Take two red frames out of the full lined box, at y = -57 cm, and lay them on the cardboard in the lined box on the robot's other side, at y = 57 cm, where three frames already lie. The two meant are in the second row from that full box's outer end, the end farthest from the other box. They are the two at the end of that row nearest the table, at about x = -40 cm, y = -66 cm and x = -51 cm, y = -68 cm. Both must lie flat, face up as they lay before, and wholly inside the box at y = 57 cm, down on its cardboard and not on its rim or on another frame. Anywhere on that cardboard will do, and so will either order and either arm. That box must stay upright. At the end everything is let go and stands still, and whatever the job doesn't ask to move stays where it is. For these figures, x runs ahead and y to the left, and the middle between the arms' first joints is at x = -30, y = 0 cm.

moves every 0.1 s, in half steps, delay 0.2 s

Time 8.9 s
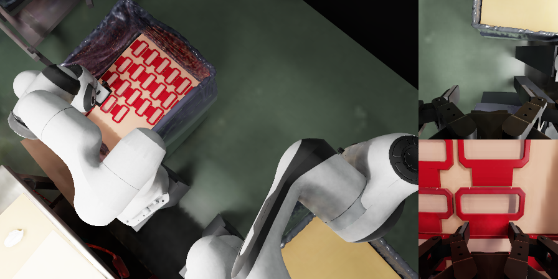C579 R373861368500600500441500419053e389702316 L573689266503600502433503426085e490610176

R523448495 L504474502
R527450494 L506476500
R533450495 L506476500
R544438492 L507470502
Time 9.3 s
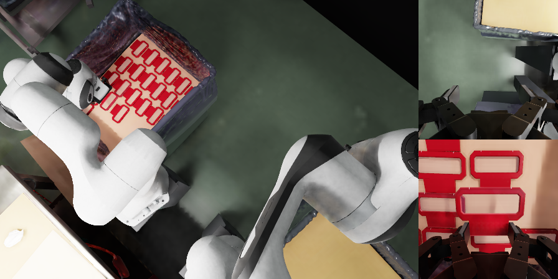C579 R377849368500600500441500419053e389688319 L574683266503600502433504426085e490610176

R526454496 L504478502
R527460494 L504478502
R533456492 L506474500
R546438491 L507462502
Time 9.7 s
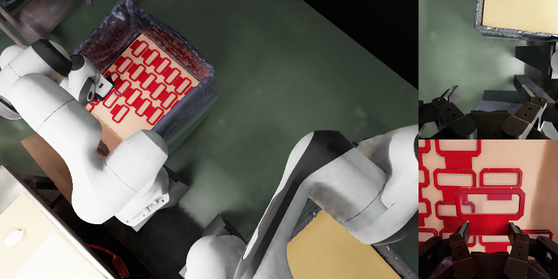C579 R384839367500600500442500419053e393676323 L574678266503600502433503426085e491610176

R529454496 L506476500
R537448493 L507470502
R553430487 L510456502
R570400485 L511436503
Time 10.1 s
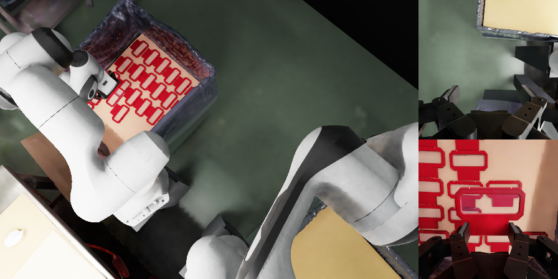C579 R391829366500600500441500419053e397666324 L575672267503600502433503426085e491610177

R567398488 L511438503
R556424487 L508456503
R545440484 L508464503
R539444489 L507466502
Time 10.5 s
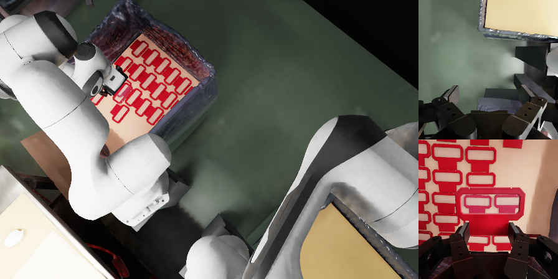C579 R404811364500600500441500419053e405650324 L577661268503600502433504426085e493608179

R526464496 L506476500
R530464492 L506476500
R539462489 L506474500
R549450488 L507468502
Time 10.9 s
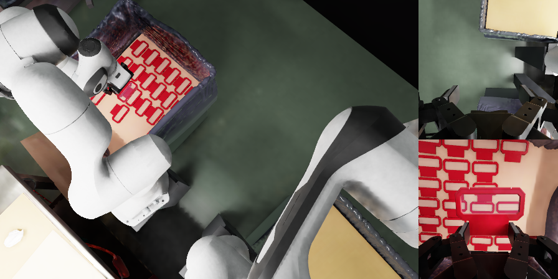C579 R411802363500600500441500419053e411639321 L578655268503600502433503426085e495608180

R547450490 L507468499
R549458488 L508470500
R543470488 L507476502
R545468487 L504478502
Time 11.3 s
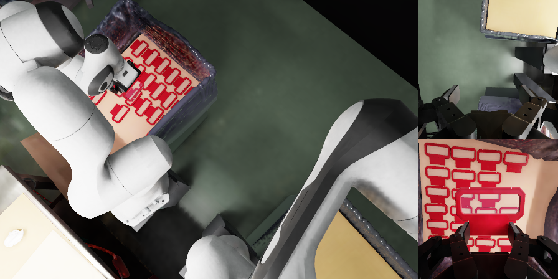C579 R420793361500600500441500419053e416631318 L579649269503600502433504426085e496607182

R546470488 L504482502
R540474488 L503482500
R534480490 L503490500
R530486492 L503496500
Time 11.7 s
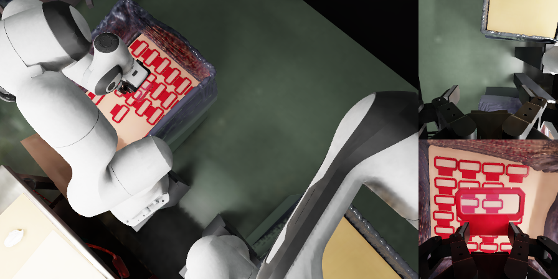C579 R430786358500600500441500419053e422626315 L579645269503600502433504426085e497606183

R532486490 L503496500
R526486493 L503496500
R516490494 L501496499
R513494494
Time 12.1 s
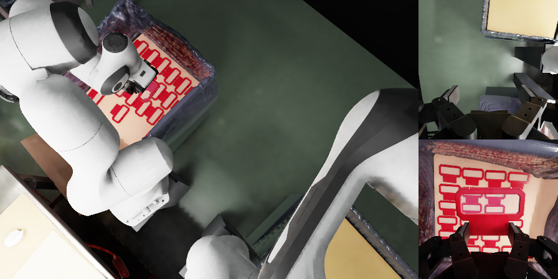C579 R437783357500600500441500419053e426622313 L580644269503600502433503426085e497606183

R513494496
R514494498
R514494495
R513494494
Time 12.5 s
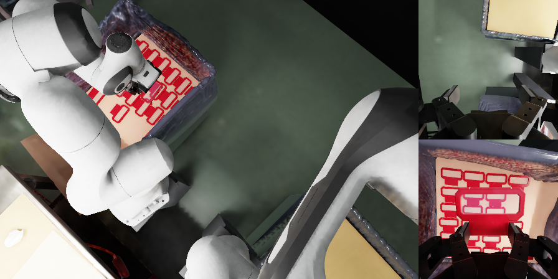C579 R439782356500600500442500419053e428621313 L580643269503600502433503426085e497606183

R507496496
R503496500
hold
hold
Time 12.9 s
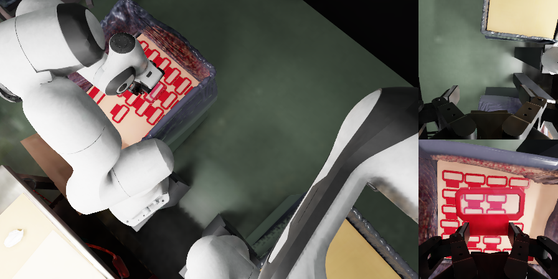C579 R442781355500600500442500419053e429620312 L580643269503600501433503426085e498606184

hold
hold
R519494494
R537490488500504500490
R559486482500506500490
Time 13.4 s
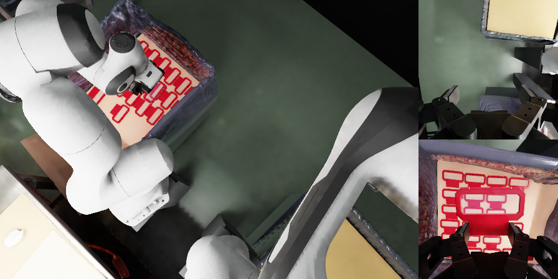C579 R442781355500600500441500419053e430620312 L580643269503600501433503426085e498606184

R566486481500506500490
R568486479500506500490
R565488476500506500490
R563488478501508501490
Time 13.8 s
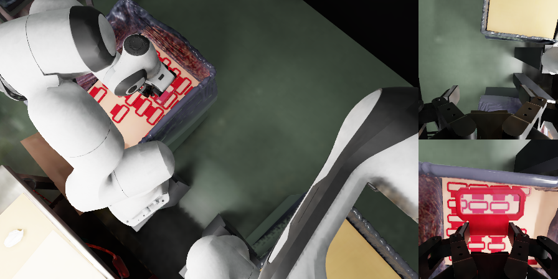C579 R456778351501600499437500422053e436617311 L580643269503600501433503426085e498606184

R563488478500510500490
R565488476500512500490
R562490473499512501490
R564490475500512503490
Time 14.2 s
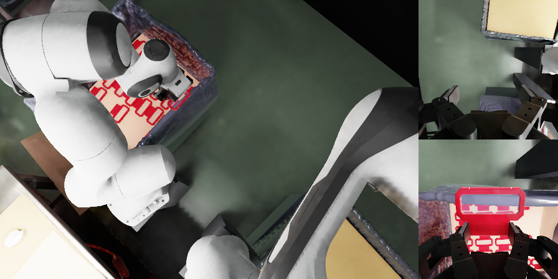C579 R468776347501600500432500426053e442615309 L580643269503600501433503426085e498606184

R566490475501512501490
R564492475500514500490
R562494471500516500490
R561494472500516500490
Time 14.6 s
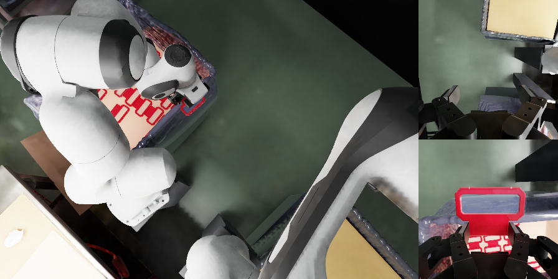C579 R483774340500600500424500435053e449614307 L580643269503600501433503426085e498606184

R564492472500516500490
R562494471500516500490
R561494469500518500490
R562496468500520500490
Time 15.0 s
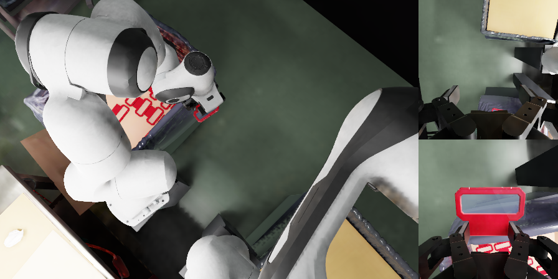C579 R495773335500600499417500444053e454613306 L580643269503600501433503426085e498606184

R564496469501520501490
R562498471500520500490
R562500468500520500490e516510512
R561502466499520501490
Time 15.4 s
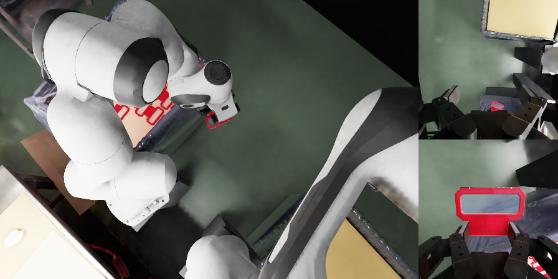C579 R508772328500600500410500457053e459613305 L580643269503600501433503426085e498606184

R561502466500520500490
R563500465500522500490
R560502462500522500490
R558502463500522500490
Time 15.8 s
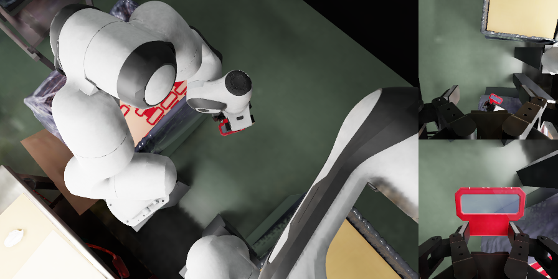C579 R520771321500600500404500472053e463615307 L580643269503600501433503426085e498606184

R560504462500522500490
R557504462500522500490
R559504460500522500490
R557504459500522500490
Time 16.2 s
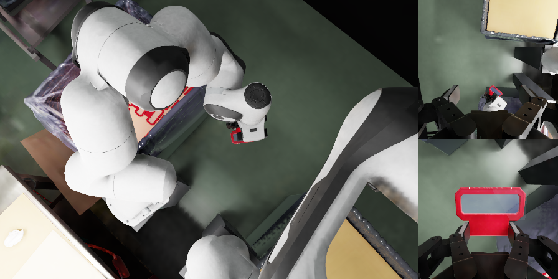C579 R534772311500600500400500491053e469618308 L580643269503600501433503426085e498606184

R557506459499522501490
R557506459500524500490
R556506457500522500490
R553506457500522500490
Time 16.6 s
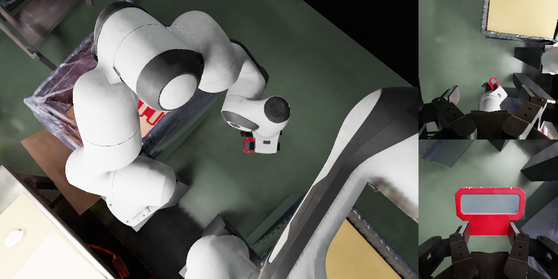C579 R544772304500600500400500506053e475620309 L580643269503600501433503426085e498606184

R556508455500522500490
R555510456500522500490
R553510455500522500490
R552508453500520500490
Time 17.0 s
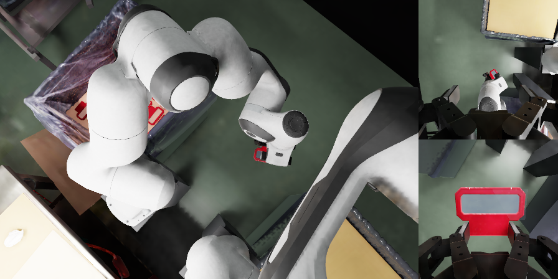C579 R557773293500600500403500525053e483625310 L580643269503600501433503426085e498606184

R553508455500520500490
R551510452500520500490
R551512452500520500490
R551512452501520501490
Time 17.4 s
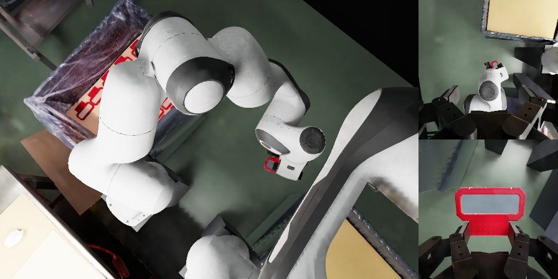C579 R566774284500600500408500538053e490630311 L580643269503600501433503426085e498606184

R549512450501518501490
R551512449500518500490
R548512449500518500490
R546514450500516500490
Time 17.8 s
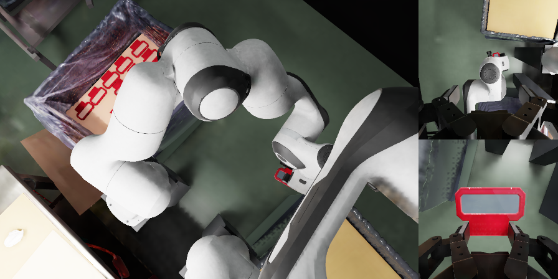C579 R576776273500600500414500551053e498636309 L580643269503600501433503426085e498606184

R545512448500514500490
R545512446500514500490
R545512446500514500490
R545514446500512500490
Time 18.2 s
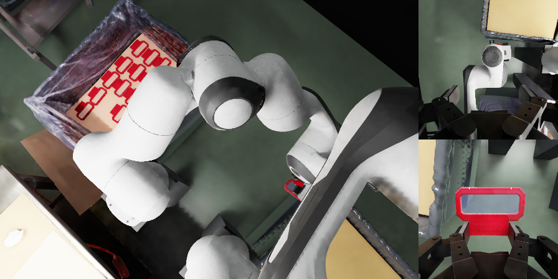C579 R585778262500600500421500561053e506642306 L580643269503600501433503426085e498606184

R542514445501512501490
R542514445501512501490
R543514443500510500490
R541516441499508501490
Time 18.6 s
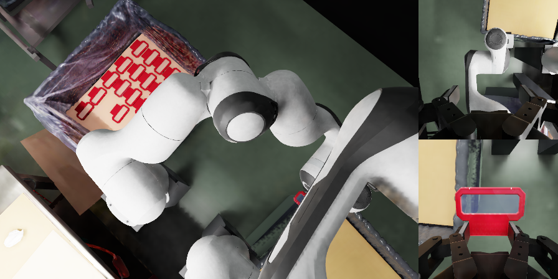C579 R595780249500600500428500569053e514650300 L580643269503600501433503426085e498606184

R538516444499506501490
R541518444500506500490
R538520444
R535526444501504501490
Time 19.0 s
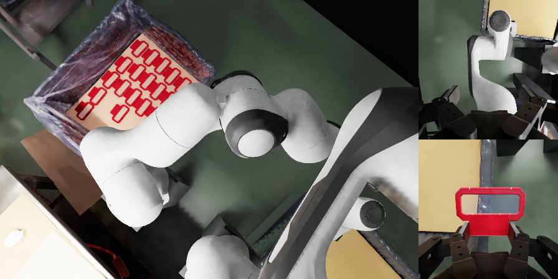C579 R603783237500600499432500573053e521657292 L580643269503600501433503426085e498606184

R535530444
R537534445
R535536447
R531544451
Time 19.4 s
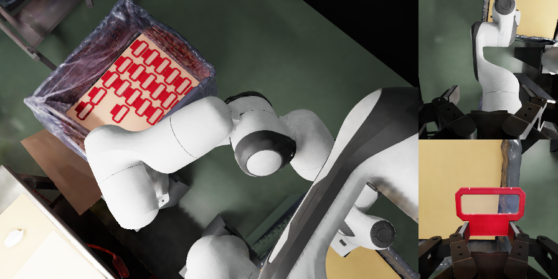C579 R609787226499600500433500574053e526665285 L580643269503600501433503426085e498606184

R526550455
R526554457
R520556471
R513552485
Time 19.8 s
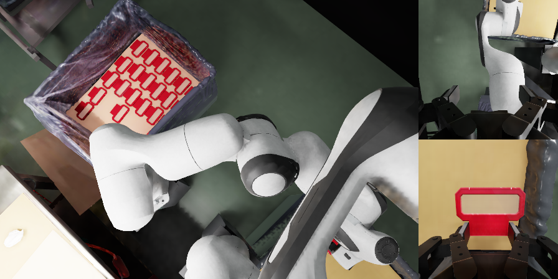C579 R615797214499600499433500574053e529677274 L580643269503600501433503426085e498606184

R506546495
R506536495
R505528493
R505524493
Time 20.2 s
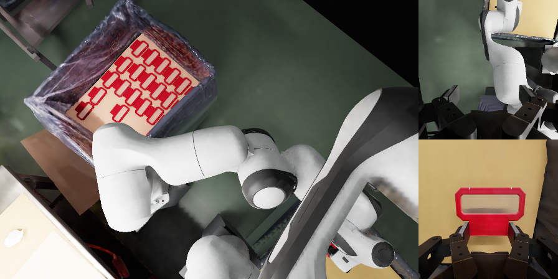C579 R617805212499600500433499574053e530685269 L580643269503600501433503426085e498606184

R503516497
R503514500
R501516501
R501520499
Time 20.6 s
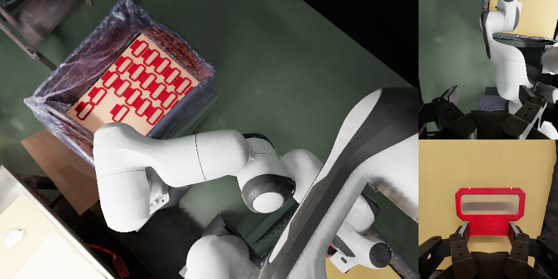C579 R617809211499600500433499574053e530688267 L580643269503600501433503426085e498606184

R501522499
R501518499
R503512500e501502486
R503508500e501498489
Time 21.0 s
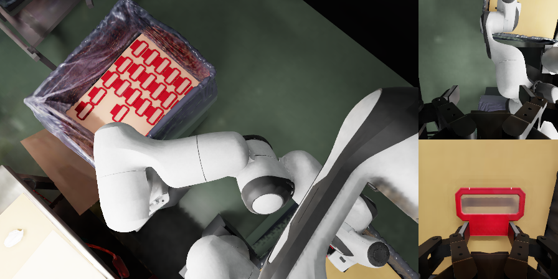C579 R617812211499600500433499574053e530690266 L580643269503600501433503426085e498606184

hold
hold
hold
hold
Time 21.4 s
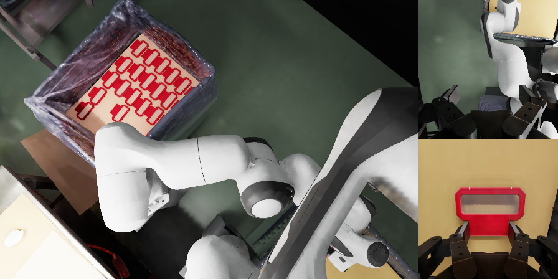C579 R617812211499600500433500574053e530691264 L580643269503600501433503426085e498606184

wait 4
R500504500
R500508500
R500510500
R501510499
R501510499
R503510500
